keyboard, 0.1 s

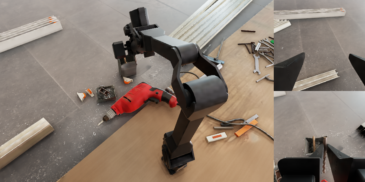R -15 487 577, -23 71 67, 95 2 31, 5. L -445 356 262, -34 64 69, 89 -1 46, 86. Camera 651, 0 81 59, 100 0 0

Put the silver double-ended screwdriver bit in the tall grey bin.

R> x5
